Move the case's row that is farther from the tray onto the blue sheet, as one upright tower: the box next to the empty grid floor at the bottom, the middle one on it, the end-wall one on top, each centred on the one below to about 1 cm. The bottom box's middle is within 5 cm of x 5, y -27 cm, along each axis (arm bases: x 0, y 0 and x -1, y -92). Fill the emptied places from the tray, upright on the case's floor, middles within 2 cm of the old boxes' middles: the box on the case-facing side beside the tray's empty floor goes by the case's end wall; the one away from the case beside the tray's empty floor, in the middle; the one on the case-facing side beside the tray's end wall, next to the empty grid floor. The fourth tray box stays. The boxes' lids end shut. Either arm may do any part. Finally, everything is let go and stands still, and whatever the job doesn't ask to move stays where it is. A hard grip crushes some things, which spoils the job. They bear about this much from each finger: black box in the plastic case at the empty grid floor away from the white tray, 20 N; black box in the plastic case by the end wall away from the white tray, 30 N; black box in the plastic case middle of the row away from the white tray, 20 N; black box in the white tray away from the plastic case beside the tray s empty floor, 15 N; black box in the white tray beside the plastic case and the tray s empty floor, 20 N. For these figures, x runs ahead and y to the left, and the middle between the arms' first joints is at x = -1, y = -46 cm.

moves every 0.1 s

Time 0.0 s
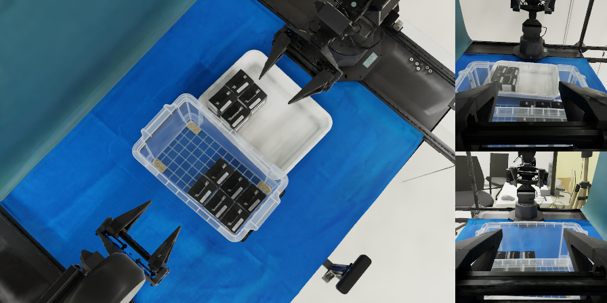C579 R524729326433498426426498567070 L470735267565503576576496435070

L502501503496500503500
L504502506493500506500
L508500510489500510500
L510498513487500512500
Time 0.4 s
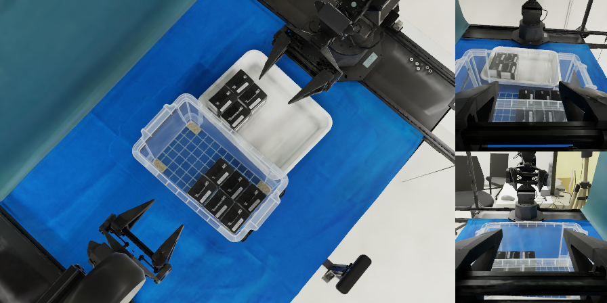C579 R524729326433498426426498567070 L471737269564518575576496435070

L511498514485500514500
L512497514485500514500
L512498514485500514500
L511497514485500513500
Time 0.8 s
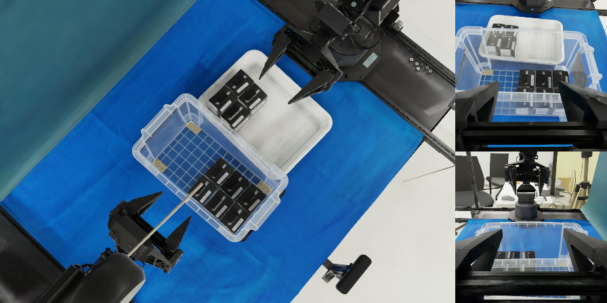C579 R524729326433498426426498567070 L475740274559544568577496436070

L511497514485500513500
L511497514485501513500
L510498514484502512500
L509499514484502511500
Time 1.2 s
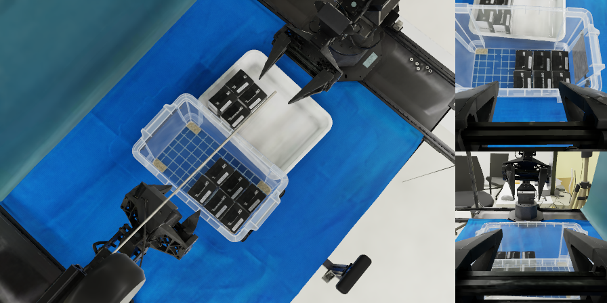C579 R524729326433498426426498567070 L480743277551567554576496435070

L507499515484501510500
L507500515483502510500
L507500515483502510500
L507499516484502510500
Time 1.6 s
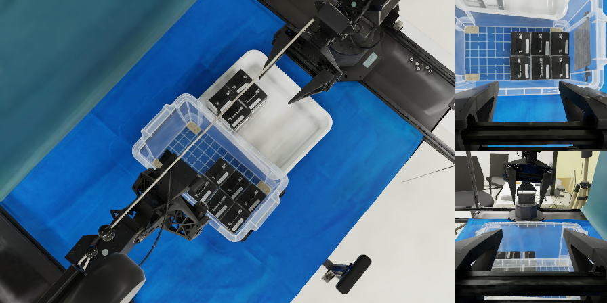C579 R524729326433498426426498567070 L483746281542583537575492434070

L506501514484502510500
L505502513484502510500
L504504512484502510500
L504506512483502510500
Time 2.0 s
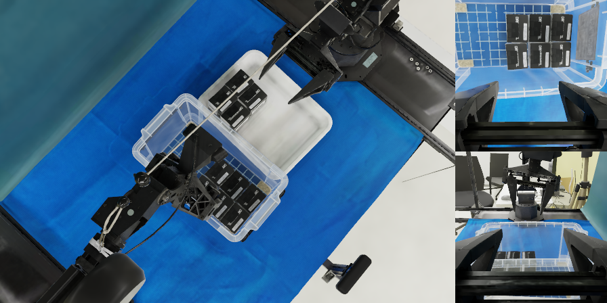C579 R524729326433498426426498567070 L486751285530594516574488434070

L502516509487502507500
L500523507491502505500
L499528506493502504500
L499515505496501502500
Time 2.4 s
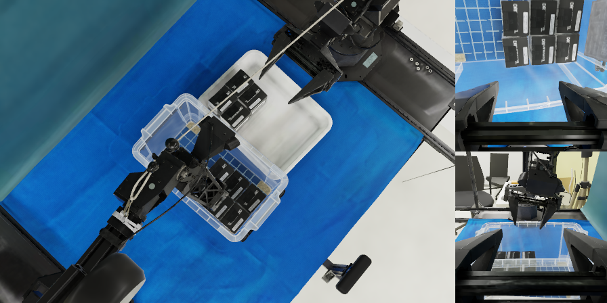C579 R524729326433498426426498567070 L487763287519598498574484434070

L497516503497500501500
L497520502496500501500
L496524501496501502500
L495521501496501502500
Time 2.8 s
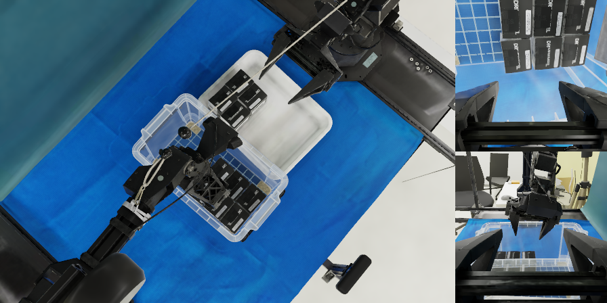C579 R524729326433498426426498567070 L487773287516598492573482434070

L496510501
L496506502499500500500
L497506502
L497507501499500500500
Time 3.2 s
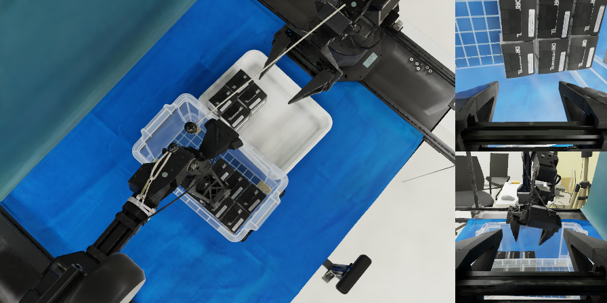C579 R524729326433498426426498567070 L487778287514598489573482435070

L497504501
L496502501499500500500
L496501502
L496501502500500500500
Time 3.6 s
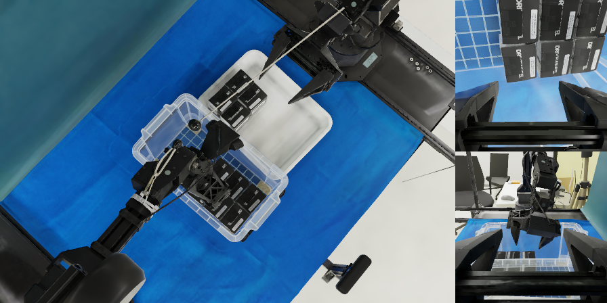C579 R524729326433498426426498567070 L486781287513598486573481435070

L497501501500500500500
L497499502
L497496502
L497493502
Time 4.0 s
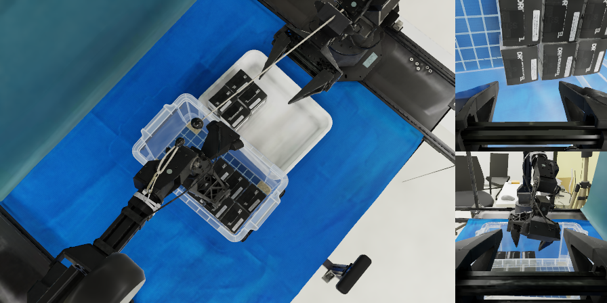C579 R524729326433498426426498567070 L486784287512598485573481435070

L497493502
L497493502
L497493502
L498492502
L498493501
L500494500
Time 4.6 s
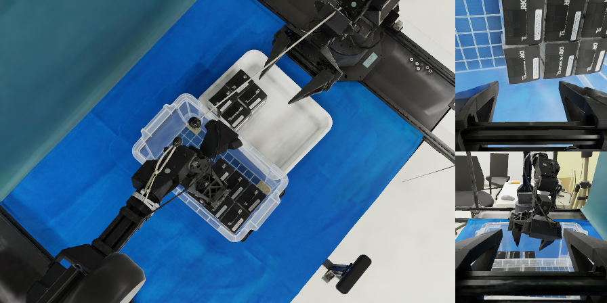C579 R524729326433498426426498567070 L486783287513598486573481435070

L500495500
L500497500
hold
hold
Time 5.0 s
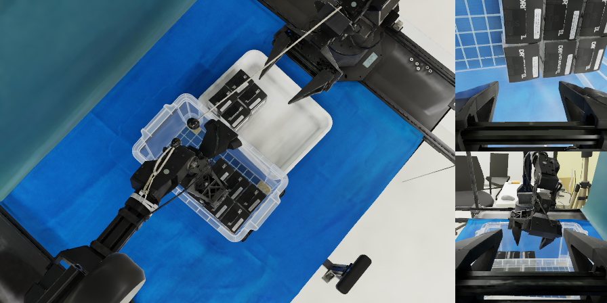C579 R524729326433498426426498567070 L486782287513598486573481435070

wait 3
L501502501
L500505502
L500508503500499500500
L499510504
L499512504
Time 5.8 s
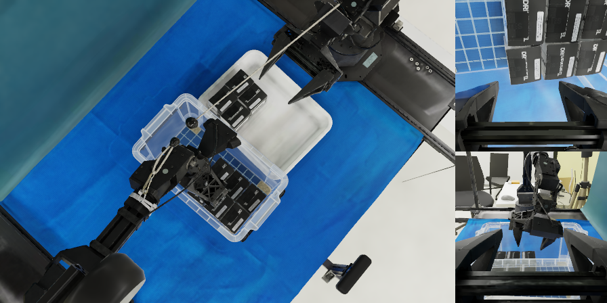C579 R524729326433498426426498567070 L485783288514598487573481435070

L499511502
L499512502
L499514502
L499515503498499500500
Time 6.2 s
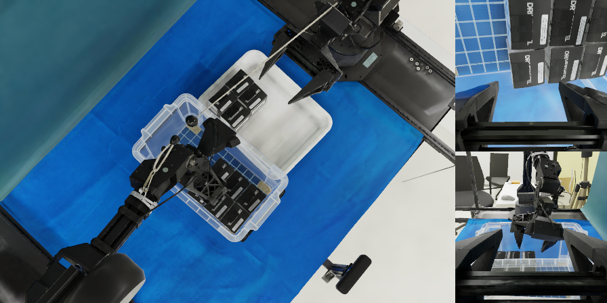C579 R524729326433498426426498567070 L485785289514598487574481435070

L499515503
L499515503
L499513501
L500513500
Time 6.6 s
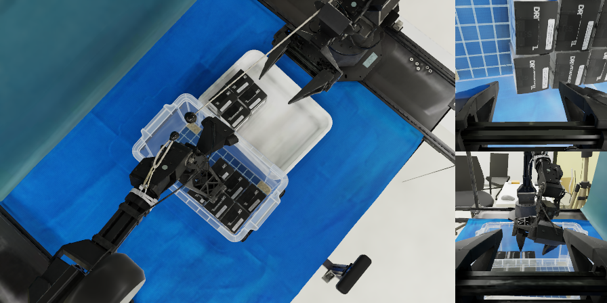C579 R524729326433498426426498567070 L485787290515598487574480436070

L500513500
L500515499
L499516499
L500516499
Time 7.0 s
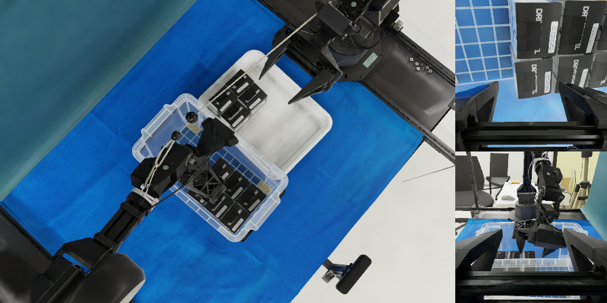C579 R524729326433498426426498567070 L485789290515598487574480436070

L500515499
L500514499
L500513499
L500514499
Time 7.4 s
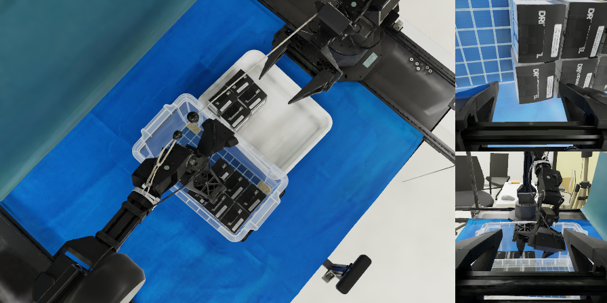C579 R524729326433498426426498567070 L485792290515598487574480436070

L499513499
L499514498
L499514498
L500513499
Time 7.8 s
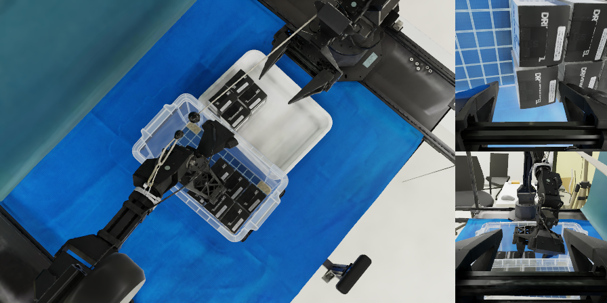C579 R524729326433498426426498567070 L485794290515598487574480436070

L500513499
L500513499
L500513499
L498513500
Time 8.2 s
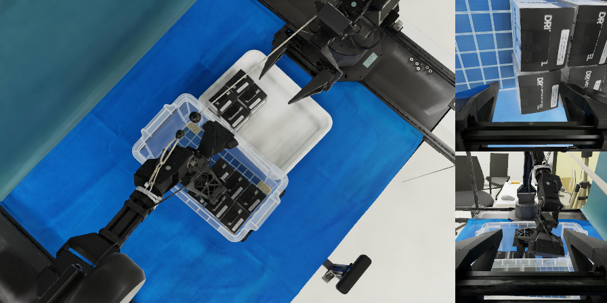C579 R524729326433498426426498567070 L485796290515598487574480436070

L496512502
L496511501
L494509503
L493508504
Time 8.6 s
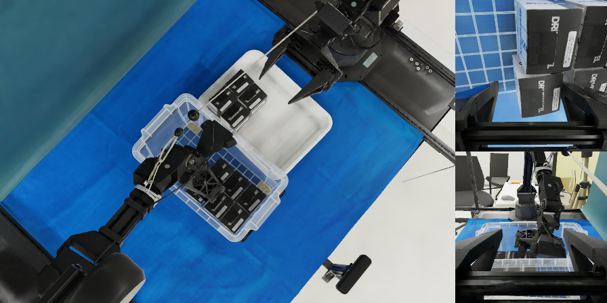C579 R524729326433498426426498567070 L484797291515598487574480436070

L492508505
L492507505
L493506505
L493506505
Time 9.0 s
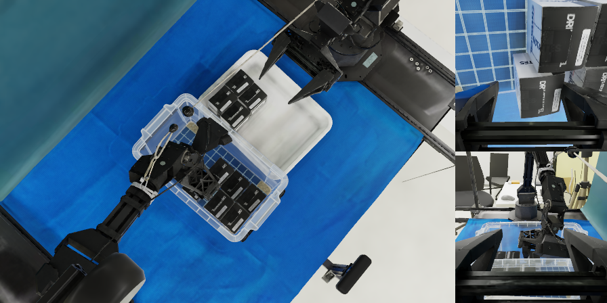C579 R524729326433498426426498567070 L481798293515598487574480436070

L493506506
L493505507
L493504508
L494504508
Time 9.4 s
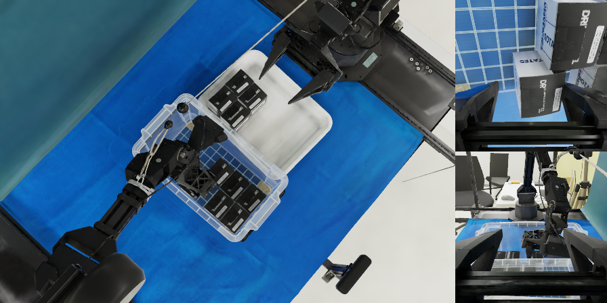C579 R524729326433498426426498567070 L479798294515598486574480436070

L494504509
L496503507
L498503505
L500503504
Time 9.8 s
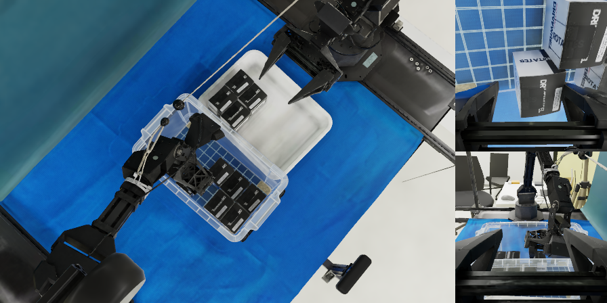C579 R524729326433498426426498567070 L477798295515598486574480436070

L501503504
L501503504
L501502502
L500502501
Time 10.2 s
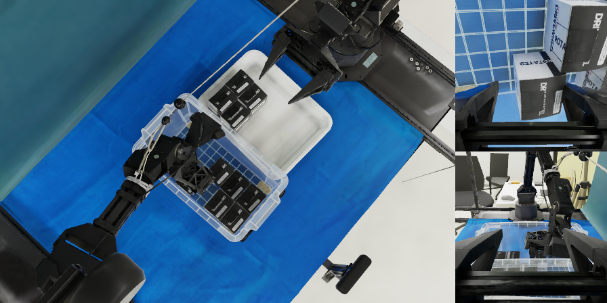C579 R524729326433498426426498567070 L478799296514598486574480436070

hold
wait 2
L501500500502500503500
L502499500504500505500
L505497498507502507500
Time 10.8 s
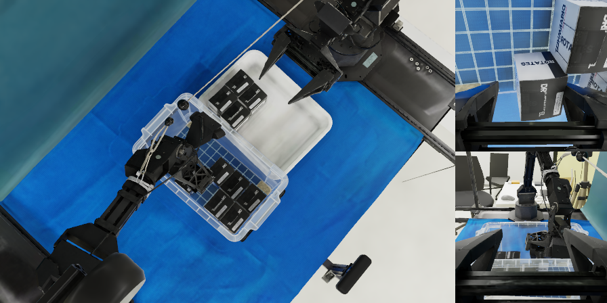C579 R524729326433498426426498567070 L477799297510599488576485437070

L507496495509504509500
L509495493508504508495
L508494493507504507495
L503494494505502504495
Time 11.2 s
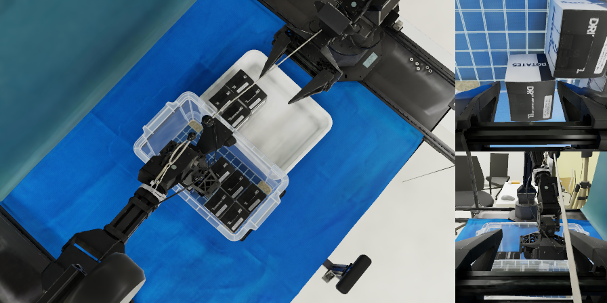C579 R524729326433498426426498567070 L479799296501600497574497433065

L500495495503501502500
L500496496
L499496496
L500496496
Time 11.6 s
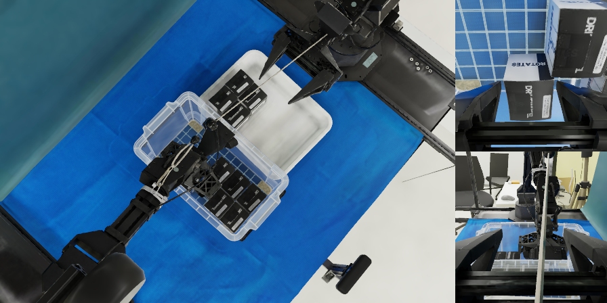C579 R524729326433498426426498567070 L479799296499600498574499433064

L500496496
L501497497
L500499497
hold
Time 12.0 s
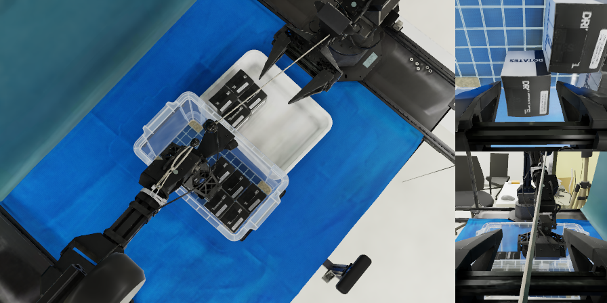C579 R524729326433498426426498567070 L479798295499600499574500433064

hold
hold
hold
L501500500500500500495
L500500500500500500495
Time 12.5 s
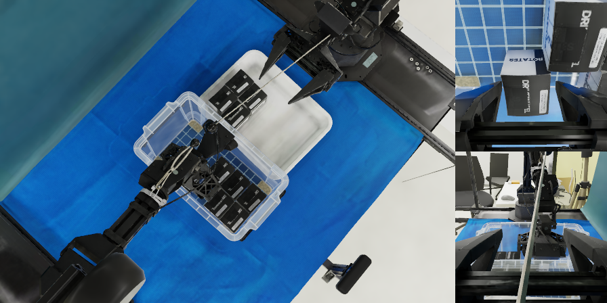C579 R524729326433498426426498567070 L479798295499600499574500433061

L500500500500500500490
L500500500500500500490
L500500500500500500490
L500500500500500500490
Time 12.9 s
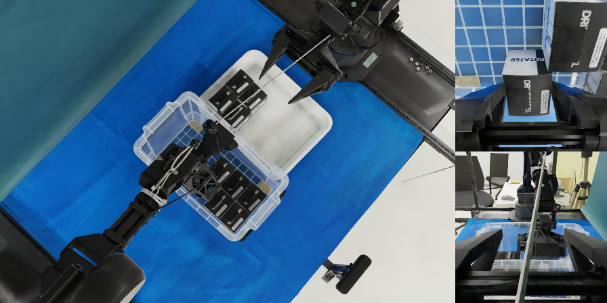C579 R524729326433498426426498567070 L479798295499600499574500433048

L500500500500500500493
L500500500500500500495
L500500500500500500495
L500500500500500500495
L502500502500500500505
L504500504
L504500504
L504501503
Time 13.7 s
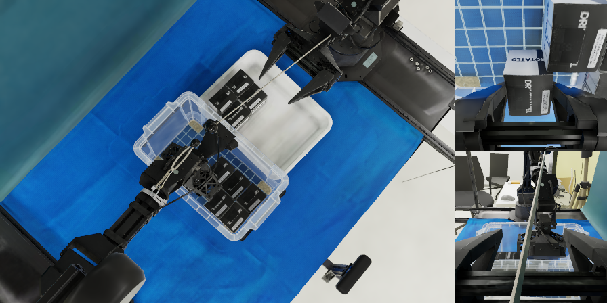C579 R524729326433498426426498567070 L479798295499600499574500432047

L501498501
L499493501
L500483503
L502473504
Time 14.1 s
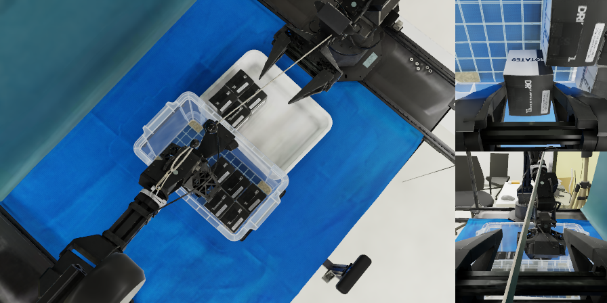C579 R524729326433498426426498567070 L479795294498600498574499432047

L504456507
L505442508
L505432508501495499500
L505428507501491499500
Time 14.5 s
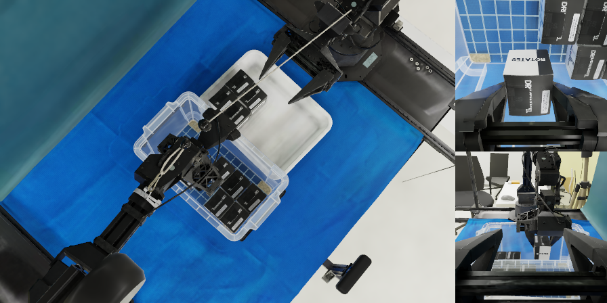C579 R524729326433498426426498567070 L480776296498600497576500435047

L505427507501488499500
L504427506501488499500
L496433498501486499500
L488439489501484499500
